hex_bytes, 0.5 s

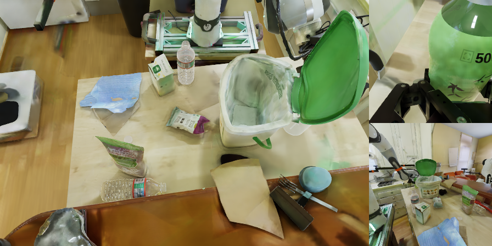R 480 689 492, 31 54 -78, -93 -2 -38, 64. Camera 779, -1 89 46, 100 1 0

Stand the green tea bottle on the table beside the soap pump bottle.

7B47FF8308007F87FEBA0
